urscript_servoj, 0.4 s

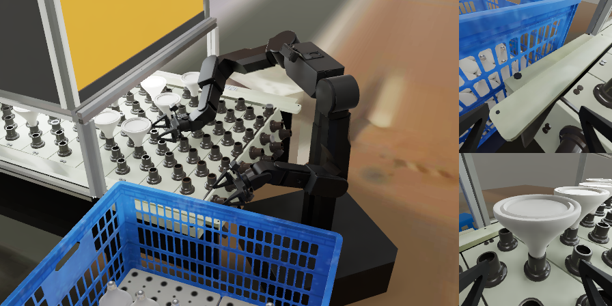R joints -57 40 90 -97 -91 -57 -28, 566 -223 99, 99 -2 -10, -2 -100 -1, 99. L joints -1 -4 3 113 5 0 -43, 449 228 74, 94 0 -35, 0 -100 2, 99. Camera 880 1477 1156, -29 -77 -56, -94 35 0
servoj([-0.9879, 0.7047, 1.5643, -1.6980, -1.5880, -1.0000, -0.4928]) # right
rq_move(3) # right
servoj([-0.0116, -0.0697, 0.0483, 1.9725, 0.0933, -0.0011, -0.7525]) # left
rq_move(3) # left

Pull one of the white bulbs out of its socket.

servoj([-1.0160, 0.6588, 1.5676, -1.5341, -1.5890, -0.8800, -0.4657]) # right
rq_move(15) # right
